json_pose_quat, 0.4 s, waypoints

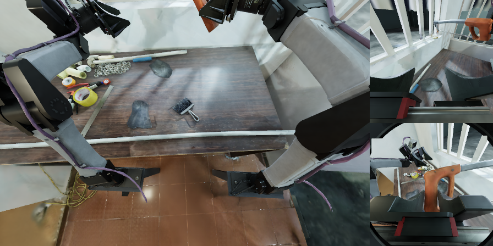R 502 -43 372, 37 93 -3, 92 -37 -16, 37. L 588 268 308, 62 -78 11, -78 -62 3, 87. Camera 65 1 571, 34 2 -94, 4 -100 -1
{"right": {"position": [0.502, -0.043, 0.372], "rotation": [0.436, -0.624, -0.356, -0.542], "gripper": 0.037}, "left": {"position": [0.588, 0.268, 0.308], "rotation": [0.332, 0.605, -0.281, 0.667], "gripper": 0.087}}

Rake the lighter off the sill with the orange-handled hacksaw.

{"right": {"position": [0.539, -0.037, 0.360], "rotation": [0.441, -0.625, -0.356, -0.537], "gripper": 0.000}, "left": {"position": [0.588, 0.268, 0.309], "rotation": [0.326, 0.608, -0.280, 0.667]}}
